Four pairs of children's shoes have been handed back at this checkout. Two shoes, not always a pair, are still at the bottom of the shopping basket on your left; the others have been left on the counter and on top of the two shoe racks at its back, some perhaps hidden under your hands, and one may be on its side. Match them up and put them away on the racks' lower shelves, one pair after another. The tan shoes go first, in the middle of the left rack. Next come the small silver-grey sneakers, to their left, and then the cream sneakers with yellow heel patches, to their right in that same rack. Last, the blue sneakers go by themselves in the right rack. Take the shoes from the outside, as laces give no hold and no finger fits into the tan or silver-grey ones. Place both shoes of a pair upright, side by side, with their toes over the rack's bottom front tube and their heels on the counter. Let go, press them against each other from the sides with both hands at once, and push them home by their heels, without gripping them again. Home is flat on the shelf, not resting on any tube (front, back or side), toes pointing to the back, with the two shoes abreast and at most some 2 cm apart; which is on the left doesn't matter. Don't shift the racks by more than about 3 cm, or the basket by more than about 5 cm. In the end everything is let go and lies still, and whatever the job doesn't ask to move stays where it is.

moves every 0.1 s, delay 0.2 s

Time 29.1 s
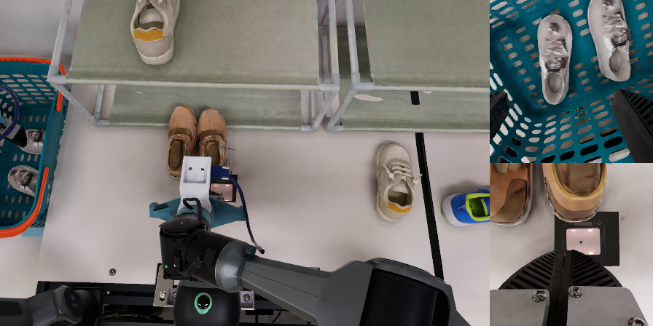C573 R482668286497589546600504499000 L378668303492599512543493590095

L497513489497502499500
L498512490497502499500
L499511491497501499500
L499511491497501499500
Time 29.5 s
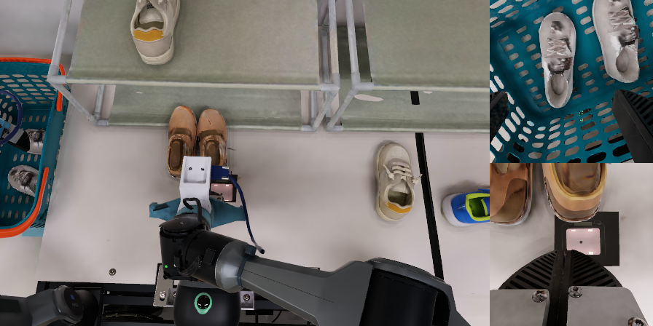C573 R482668286497589546600504499000 L377671302492599510545495589095

L499511491497501499500
L499508491
L499505492
L499503492
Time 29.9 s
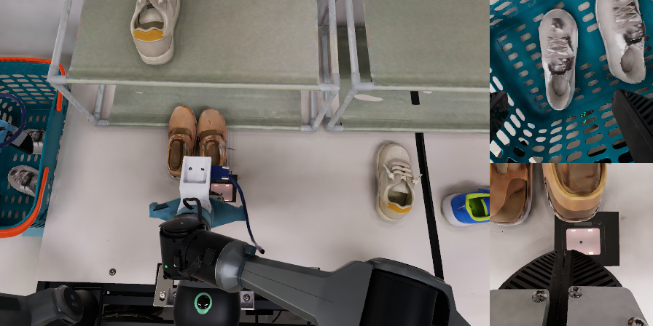C573 R482668286497589546600504499000 L377674301493599508546496589095

L499502492
L499502492
L499502492
L499501494
L499500496
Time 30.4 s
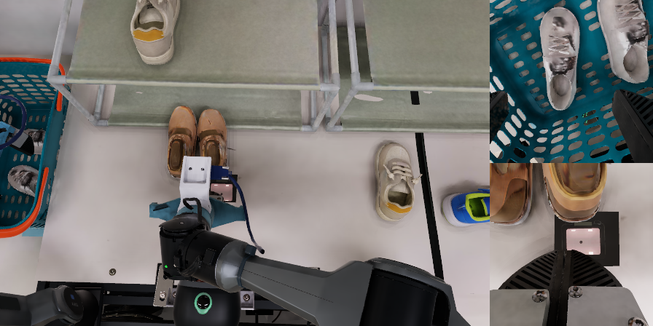C573 R482668286497589546600504499000 L377675301494600508546496589095

L499500498
hold
hold
hold
